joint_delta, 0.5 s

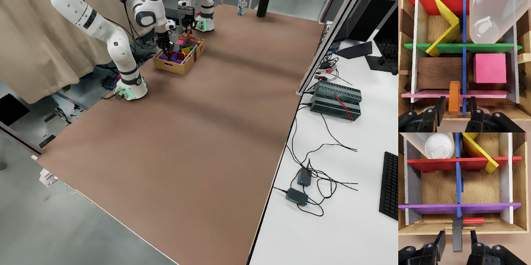R joints 46 -35 42 -170 43 143 -45, 51 -198 147, -2 13 -99, 100 9 -1, 40. L joints -52 -25 -45 -167 -44 157 29, 26 145 144, 1 -24 -97, -100 -9 1, 40. Camera 852 -1152 858, -30 50 -81, 88 48 -2

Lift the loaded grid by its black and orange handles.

R501390449523454362516501 L478342556500529338484499
